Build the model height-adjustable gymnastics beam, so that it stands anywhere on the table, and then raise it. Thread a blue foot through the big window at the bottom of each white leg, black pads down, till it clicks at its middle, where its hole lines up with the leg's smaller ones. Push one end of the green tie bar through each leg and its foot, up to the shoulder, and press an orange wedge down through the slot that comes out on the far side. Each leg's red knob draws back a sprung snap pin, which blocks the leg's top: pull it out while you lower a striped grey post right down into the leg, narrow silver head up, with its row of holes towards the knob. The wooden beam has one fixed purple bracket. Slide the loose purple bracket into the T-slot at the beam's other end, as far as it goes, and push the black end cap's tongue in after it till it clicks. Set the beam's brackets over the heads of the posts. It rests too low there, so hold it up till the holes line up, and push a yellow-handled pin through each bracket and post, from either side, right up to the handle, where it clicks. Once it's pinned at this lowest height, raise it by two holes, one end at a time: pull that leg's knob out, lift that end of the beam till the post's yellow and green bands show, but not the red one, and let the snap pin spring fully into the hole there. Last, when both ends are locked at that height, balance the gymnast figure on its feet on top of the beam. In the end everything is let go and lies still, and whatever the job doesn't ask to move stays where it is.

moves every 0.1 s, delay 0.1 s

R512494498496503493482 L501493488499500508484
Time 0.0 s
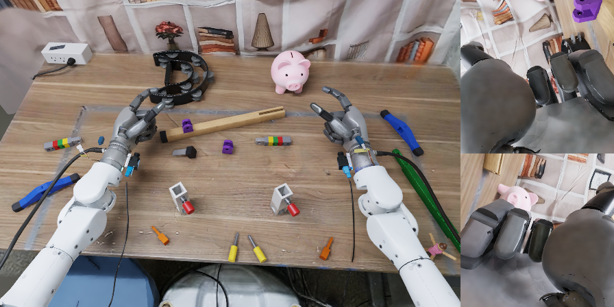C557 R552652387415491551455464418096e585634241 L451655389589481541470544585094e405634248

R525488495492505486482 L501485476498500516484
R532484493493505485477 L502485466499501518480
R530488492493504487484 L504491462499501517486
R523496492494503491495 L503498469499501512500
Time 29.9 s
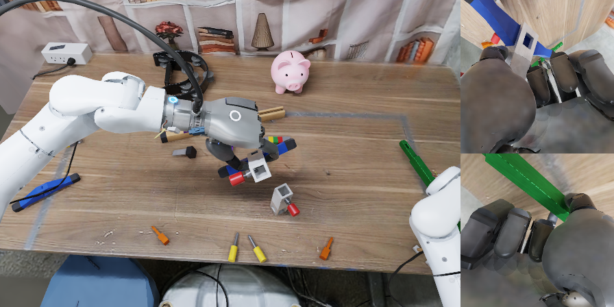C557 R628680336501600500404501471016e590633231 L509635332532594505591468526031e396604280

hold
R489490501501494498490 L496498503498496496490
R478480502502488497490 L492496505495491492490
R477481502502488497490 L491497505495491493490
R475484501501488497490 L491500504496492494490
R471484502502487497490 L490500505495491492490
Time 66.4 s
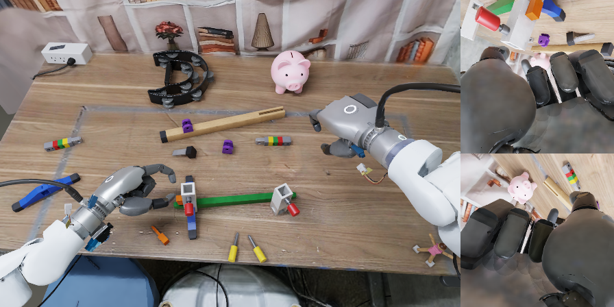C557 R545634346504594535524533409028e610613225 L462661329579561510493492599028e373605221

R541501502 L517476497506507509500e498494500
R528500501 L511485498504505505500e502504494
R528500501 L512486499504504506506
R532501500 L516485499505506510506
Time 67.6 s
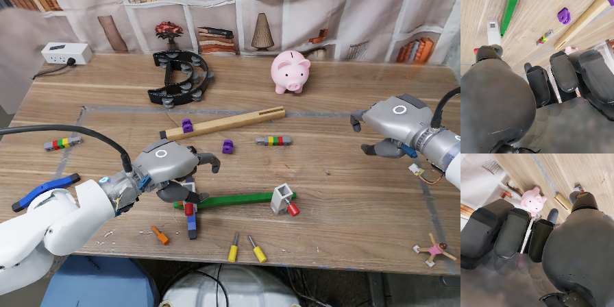C557 R566634346505594535523533409028e612609216 L485646325542590509534475591045e373604234

L533490498507511513500
L532492499507511514500
L533494497508511514500
L534497497508511514500
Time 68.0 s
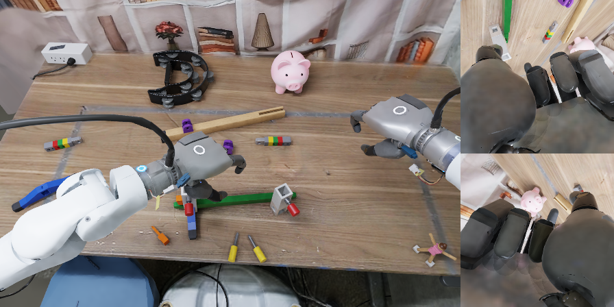C557 R566635346505594535523533408028e612609216 L496644325523596515552475582045e380612247

L534500496507512514500
L533502498506512514500
L531504499507511514500
L531507500507511515500
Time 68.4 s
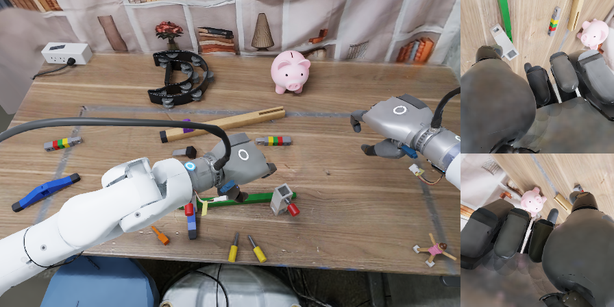C557 R566635346505594535523533408028e612609216 L508644324506597523569479570045e392618261

L531510499507511515500
L530514501507511515500
L529519501507511515500
L517513501504507509500
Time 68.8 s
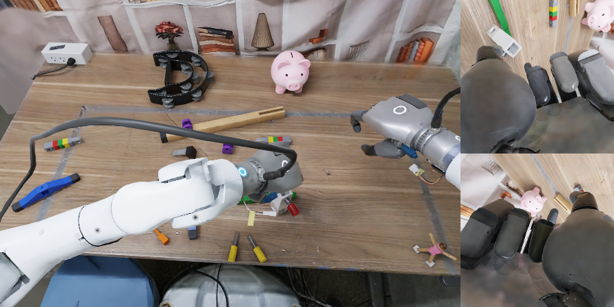C557 R566635346505594535523533408028e612609216 L520648324490593534582488557045e406620274

L512513501502505507500
L511516504503505508500
L513517502503505507500
L510515502503504506500
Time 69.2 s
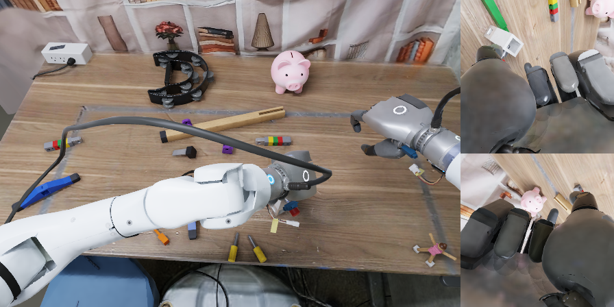C557 R566635346505594535523533408028e612609216 L525654325483590540587495550045e414619279

L508512501502503505500
L505507500501502503500
L503506501501502502500
L502506502
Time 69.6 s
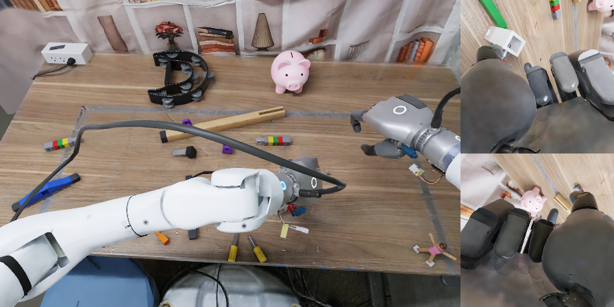C557 R566635346505594535523533408028e612609216 L528658325479588543588498547045e417619281

L503507501501502502500
L503507501501502503500
L504508501
L503506501
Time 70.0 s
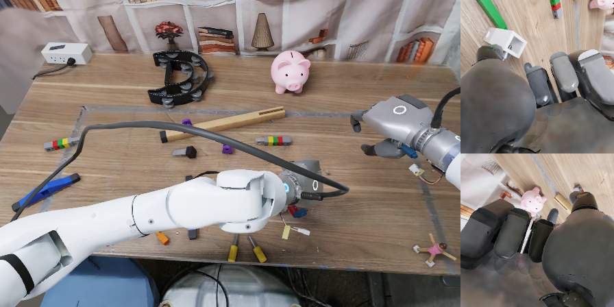C557 R566635346505594535523533408028e612609216 L529661326478587544589500545045e419619281

L502503500
L502501499
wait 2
L499514505
L496526510501501501500
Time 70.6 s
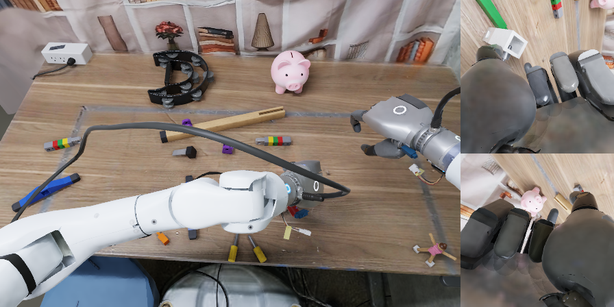C557 R566635346505594535523533408028e612609216 L529662327478587545589500545045e419619281

L493526508
L495518505
L497511504
L496511504
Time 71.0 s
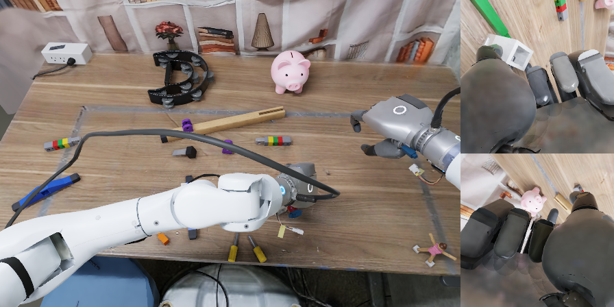C557 R566635346505594535523533408028e612609216 L528670330478586545590500544045e418620280

L497507502499500500488
L498504500499500500488
hold
hold
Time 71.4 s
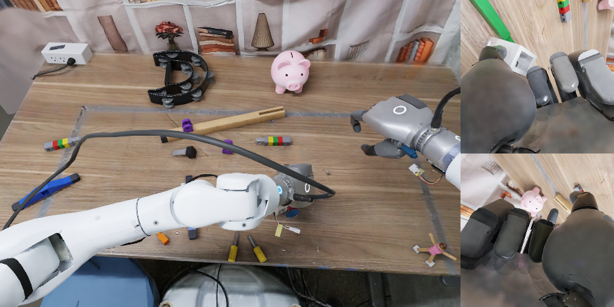C557 R566635346505594535523533408028e612609216 L528672330478587545590500544035e418620280

hold
hold
L499500501500500500466
L499500501500500500466
L499500501500500500473
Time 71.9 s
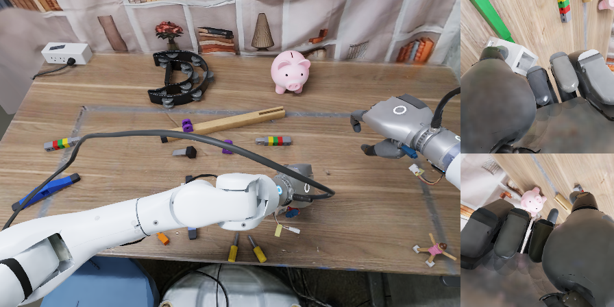C557 R566635346505594535523533408028e612609216 L527672330478587545590500544031e418620280

L500500500500500500473
L500500500500500500473
L500498500
L500496500
L500481500
L501466500
L503466504
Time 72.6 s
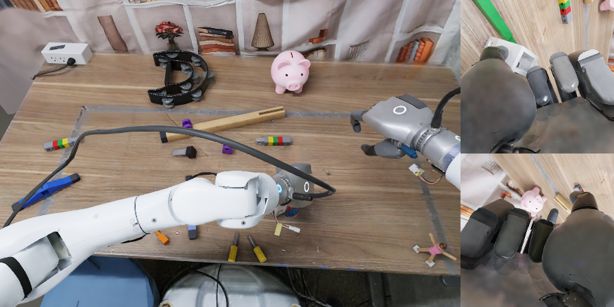C557 R566635346505594535523533408028e612609216 L526669330477587543590502544030e418620280

L503476503
L502489500
L503494500
L502497500
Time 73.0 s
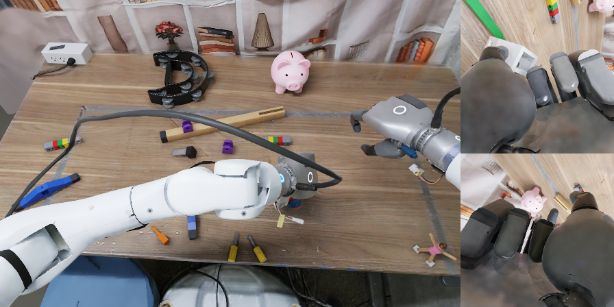C557 R566635346505594535523533408028e612609216 L527662331477587544590501544030e418617282

L502497500
L502497500
L502497500
L502498500
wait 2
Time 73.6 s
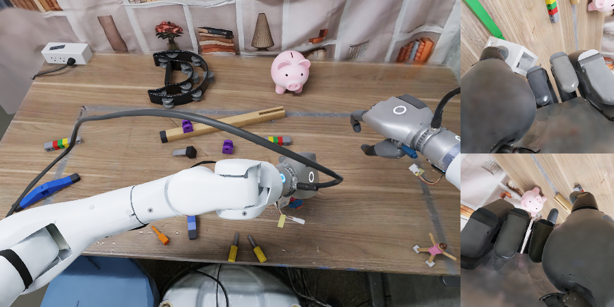C557 R566635346505594535523533408028e612609216 L527661331478587545590501544030e417617282

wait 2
R493496499497496507507 L495487504508503498490
R486491499495493515507 L489474507516506496490
R486492502495493516510 L484472508517506496490
R483497501495493516508 L483475508517507495490
R478504499495493516509 L483479509517507495490
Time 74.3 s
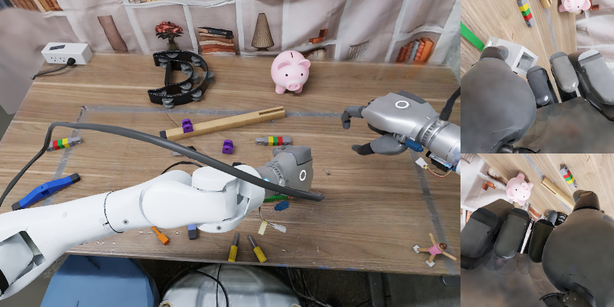C557 R559632345482594528526532409038e613609220 L523651335487576564592486535030e408616279

R475509498494493516506 L482484508516506496490
R471515497494492517500 L489491504511504497490
R470517497494492517500 L494497501506502498490
R470521497493492516500 L498500499503501499490
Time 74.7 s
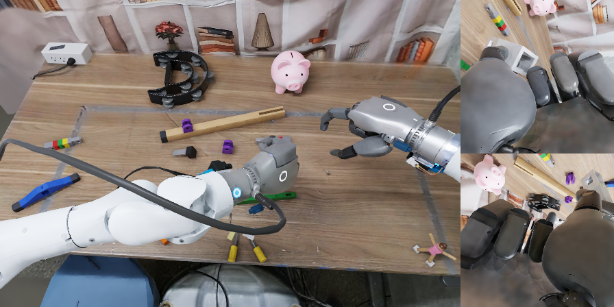C557 R547634344457588519528533410044e611612225 L518644338496562578594475524030e397613273

R471520498494493515500 L499502498
R480515499496496510500 L500502498
R483513499497496509500 L500502499
R483510500497496509500 L500502499
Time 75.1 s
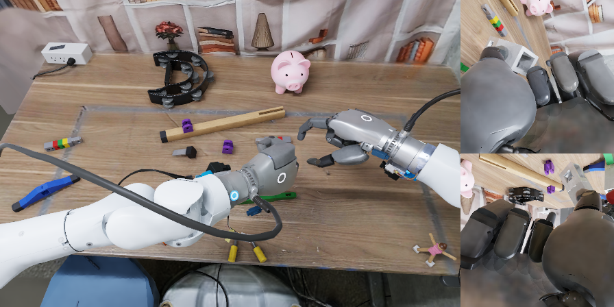C557 R537641343440580509530533410044e606618231 L518644338497560580594474523030e396613272

R485512500497496508500 L499502499
R488510500498497507500
R491507501498498505500
R493506500498498504500
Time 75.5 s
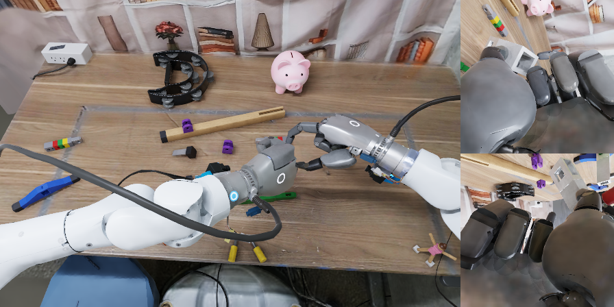C557 R532644343431573504531534411044e602622235 L517644338497561580594474524030e396614272

R493504500499498504500
R493506500499498503500
R494505501498498503500
R494504501498499504500
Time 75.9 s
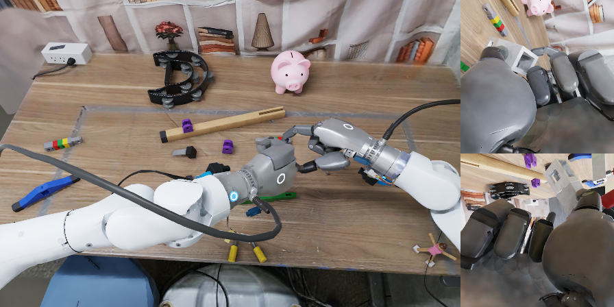C557 R529646342428569500532534411044e600623237 L517644338497561580594474524030e396614272

R494504500499499503500
R496503500
hold
hold
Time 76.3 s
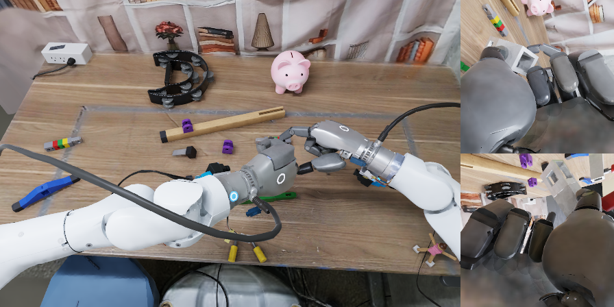C557 R528648342426567499532533411044e598625239 L517644338497561580594474523030e396614272

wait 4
R494505500
R489509500501500501500
R487510500
R490508500
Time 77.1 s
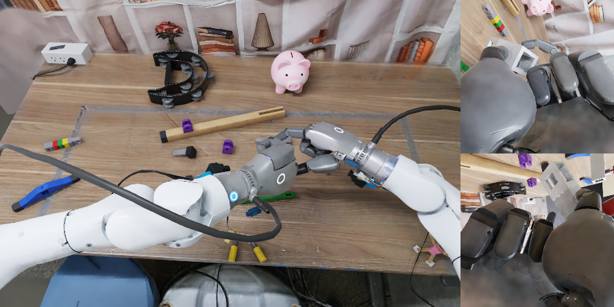C557 R524650343425566499531535412044e596626240 L517644338497561580594474523030e396614272

R493505501
R495505501
R495505501
R495506500
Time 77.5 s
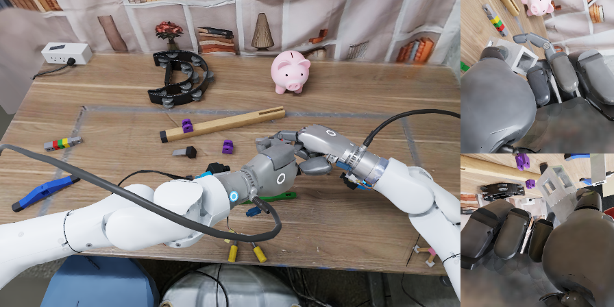C557 R521652343425566499531535412044e594627240 L517644338497561580594474523030e396614272

R495505500
R496504500
R498502500501500500489
R500501500501500500489
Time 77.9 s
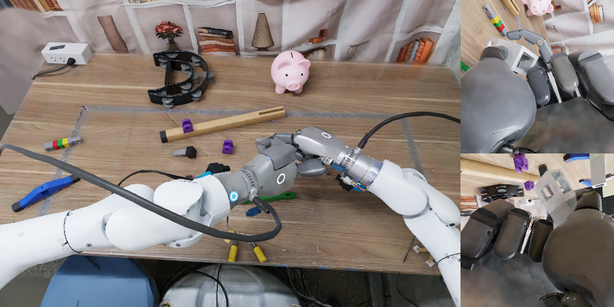C557 R520654343425566499531535412042e593628240 L517644338497561580594474523030e396614272

hold
hold
hold
hold
R500500501500500500466
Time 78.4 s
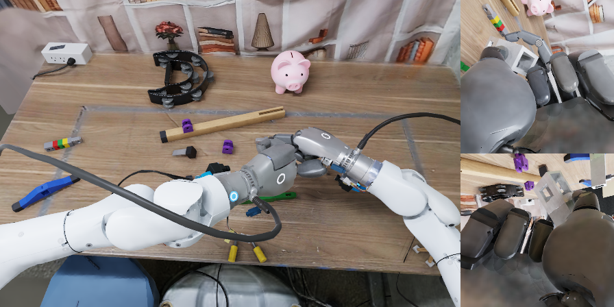C557 R520654343425566500532535412035e593628240 L517644338497561580594474523030e396614272

R500500501500500500466
R501500501500500500472
R501500500500500500472
R500500500499500500472
hold
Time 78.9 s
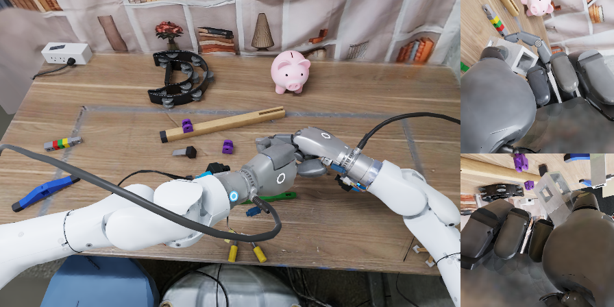C557 R520654343425566500532535412031e593628241 L517644338497560580594474524030e396614272

hold
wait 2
L501500500500500500518
L501500500500500500518
L501500500500500500515
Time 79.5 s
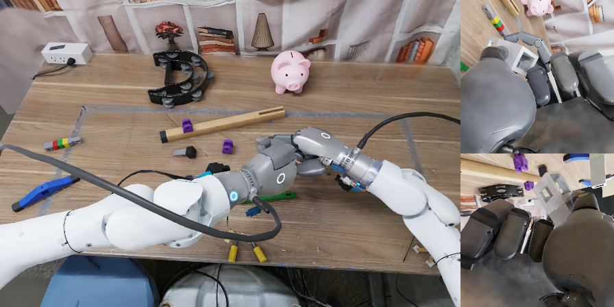C557 R520654343425566499532535412031e593628241 L517644338497560580594474524035e396614272

hold
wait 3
L499500499
L500500498
L501496489
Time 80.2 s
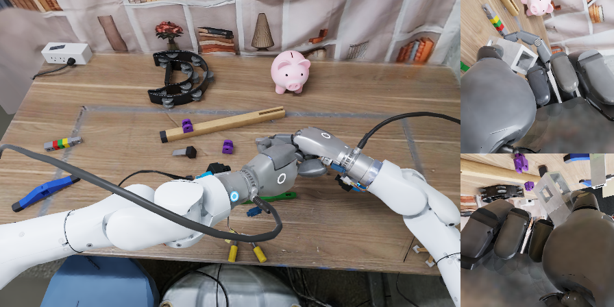C557 R520654343425566499532535412031e593628241 L518644338497560580594474524042e396614272

L502493483
L504493482
L503495486
L502497489
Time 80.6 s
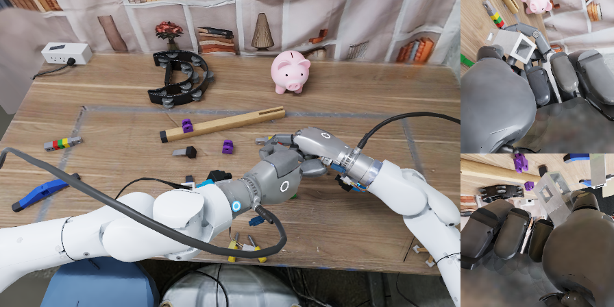C557 R520654343425566499532535412031e593628241 L518642333497560580593474524042e396614271

L502497491
L502497492
L502497492
L502497492
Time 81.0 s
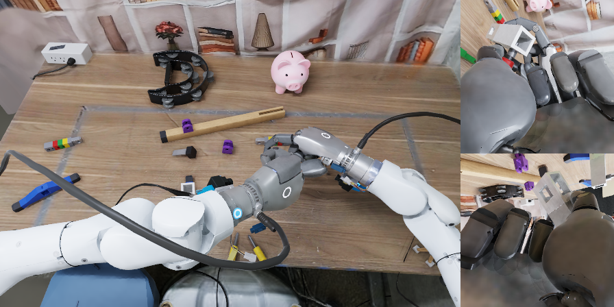C557 R520654343425566499532535412031e593628241 L519641329497560580593474524042e396615271

L502497492
L501497493
L501498496
hold
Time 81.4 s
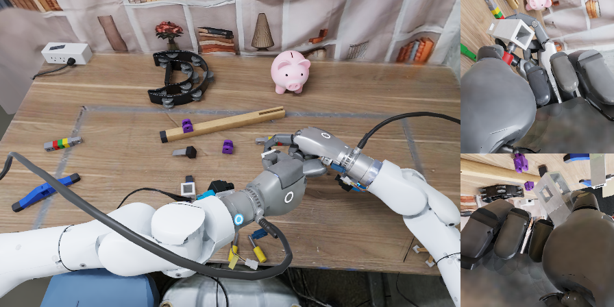C557 R520654343425566499532535412031e593628241 L519639327497560580594474524042e396615270

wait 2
L488487488498492499500
L475473476497484498500
L475470476498484496500
L475477481498486495500
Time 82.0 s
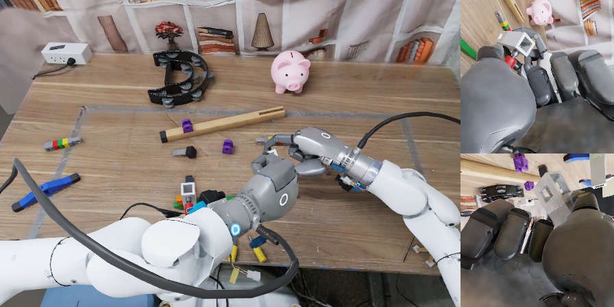C557 R520654343425566499532535412031e593628241 L512634322485563577589474538042e396617268

L478484487499489496500
L475488490499489496496
L469490493499487496500
L471492494499488496500
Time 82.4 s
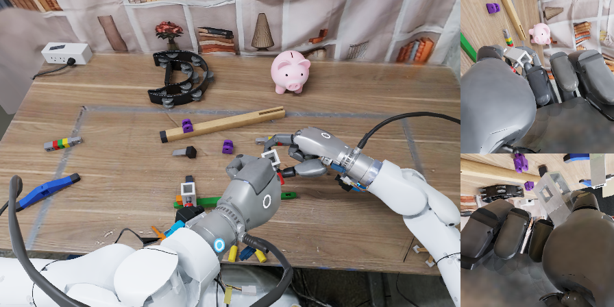C557 R520654343425566499532535412031e593628241 L501628317475565572579470554042e395620264

L471494494499488495500
L466495496499487495500e489505474
L468497496499488495500e489504474
L467498498499488495500
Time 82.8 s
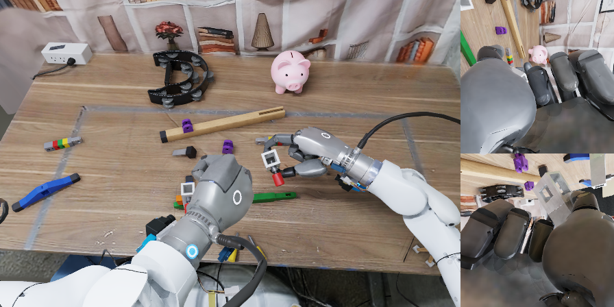C557 R520654343425566499532535412031e593628241 L488625316467568566566466567041e391621256

L465500499499489495500
L463500501500488494500e480491469
L464501501501488494500e481490466
L463503501500489494500
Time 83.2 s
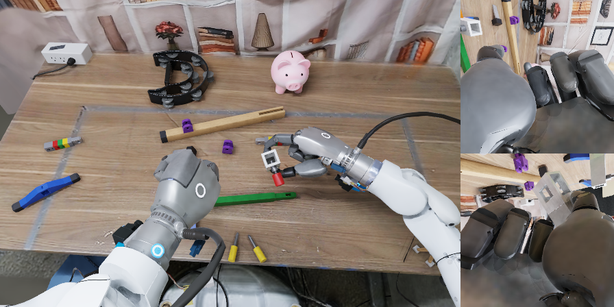C557 R520654343425566499532535412031e593628241 L474625316462571559551462578041e384617246

L463504501500489494500
L476501502501493497500e489489480
L477503502501494497500e490488479
L468504504501491494500
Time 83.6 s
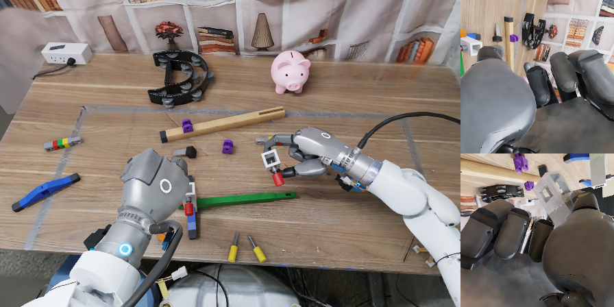C557 R520654343425566499532535412031e593628241 L462626317460574554538459583041e376610237

L462506504501489494500
L475505502501493497500
L475506503501494497500e493484485
L469507505501492494500e492477484
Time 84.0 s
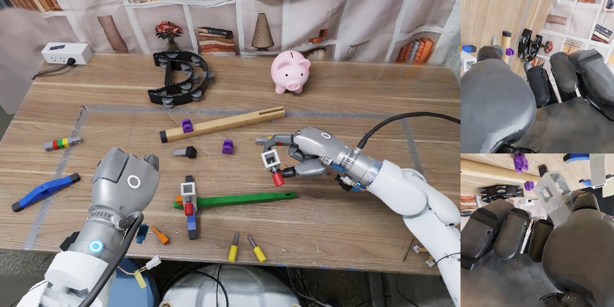C557 R520654343425566499532535412031e593628241 L450628319460577550524456586041e371600232

L462508505501490494500
L474504503501493497500
L475506504501494496500
L469508505502493494500e496474494
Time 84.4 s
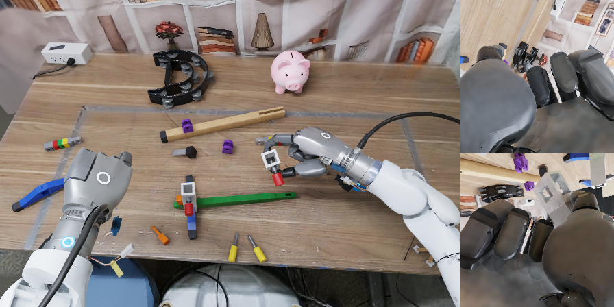C557 R520654343425566499532535412031e593628241 L438631321461580546510454588041e368591228

L465509506502492494500e498485480
L475506503501494496500
L473505504502494496500
L469508506502493493500e506518453
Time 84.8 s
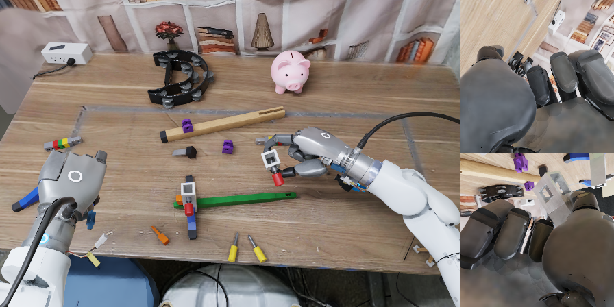C557 R520654343425566499532535412031e593628241 L427634323464582544499452588041e367586222

L463511505501492493500e509522448
L474504505502494495500
L474504505502494495500
L470509506502494493500
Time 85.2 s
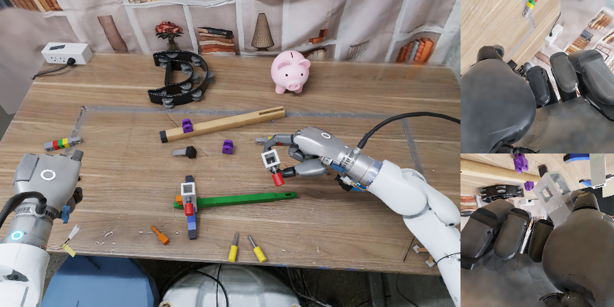C557 R520654343425566499532535412031e593628241 L416638325468585542486452587041e369592207

L463512506502493493500e511511471
L473506505502495496500e509509481
L473506505502495495500
L470509507502495492500
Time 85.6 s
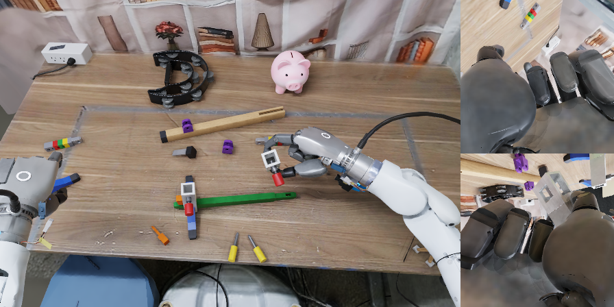C557 R520654343425566499532535412031e593628241 L405643327473587541475453585041e372595198

L463512507501493492500
L473505506502495495500
L474506506502496495500
L470512506501496492500
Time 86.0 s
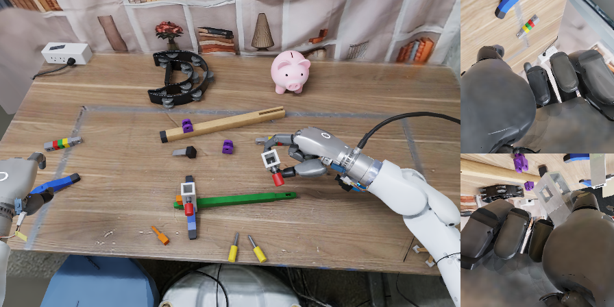C557 R520654343425566499532535412031e593628241 L395648329481590540464456583041e376598193

L463514506501494491500
L473506505502496494500
L474508505501497494500
L470514505500497491500
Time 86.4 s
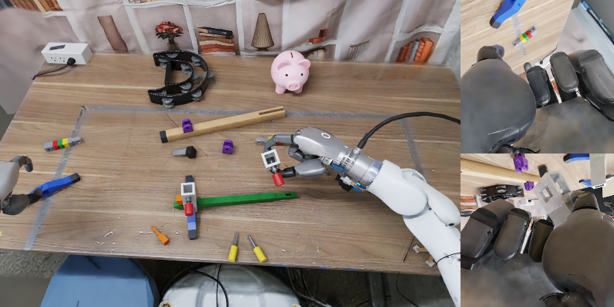C557 R520654343425566499532535412031e593628241 L385654331490592539455461581041e378602190

L463516505500496490500
L473509504501497494500
L474510504500497493500
L473517504499498489500
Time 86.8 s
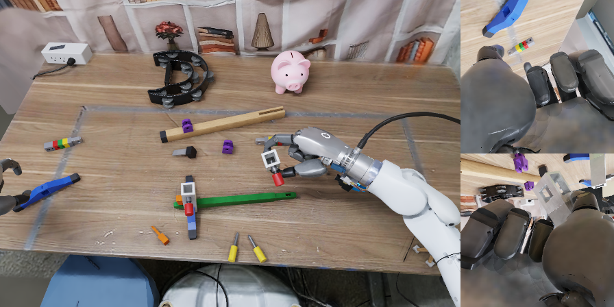C557 R520654343425566499532535412031e593628241 L375661332501593537448469580041e379604191

L465519503499497488500
L466521502499499487500
L469521501499500488500
L472519501498500490500
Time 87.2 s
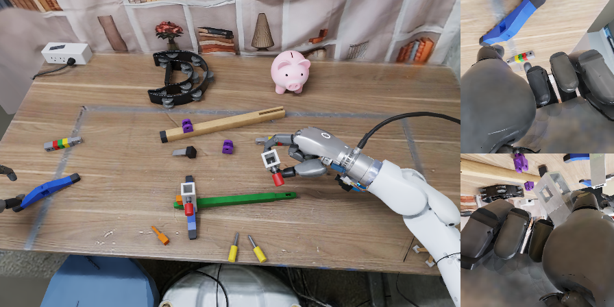C557 R520654343425566499532535412031e593628241 L365670333519592534443482580041e379606195

L479517500498501491500
L485515499498501492500
L488513498498501494500
L491510499499501495500
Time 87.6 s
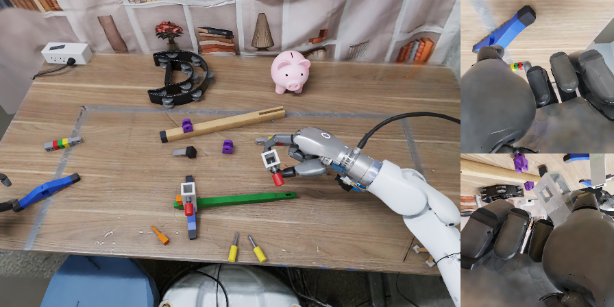C557 R520654343425566499532535412031e593628241 L359676333532590531443492582041e377608201

L492508500499501496500
L493507500499501496500
L494505500499501497500
L494505500499501498500
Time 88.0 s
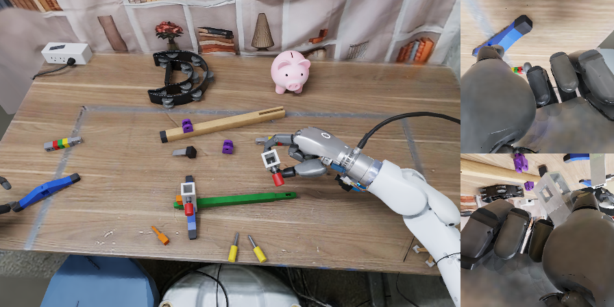C557 R520654343425566499532535412031e593628241 L356679332538588529444497583041e377608205

L495506500499501497500
L496506500499501497500
L496503500
L498500501
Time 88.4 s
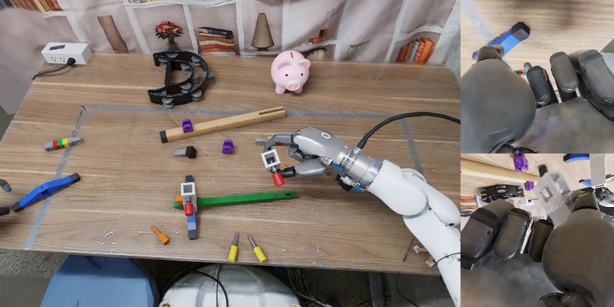C557 R520654343425566499532535412031e593628241 L355682332542587527446500584041e376609208

hold
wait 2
L505512503500499500500
L511525506
L512524505500499499500
